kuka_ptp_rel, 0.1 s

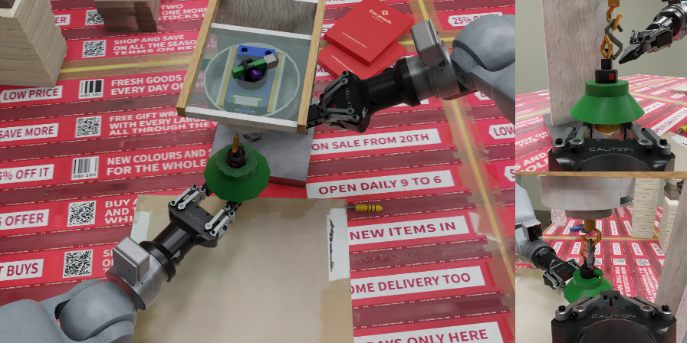R joints 38 53 -93 56 86 15 -68, 606 -73 158, 2 90 -44, 100 -1 2, 0. L joints -11 -40 81 -100 -67 -26 -16, 569 8 72, 72 -69 -11, -69 -72 -3, 36. Camera 126 24 840, 51 -6 -86, -11 -99 0

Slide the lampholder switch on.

R: PTP_REL {A1 -0.14, A2 0.21, A3 0.10, A4 -0.36, A5 0.03, A6 0.00, A7 -0.12}
L: PTP_REL {A1 0.12, A2 -0.33, A3 -0.18, A4 0.29, A5 -0.19, A6 -0.10, A7 0.17}
L: GRIP(20.2)
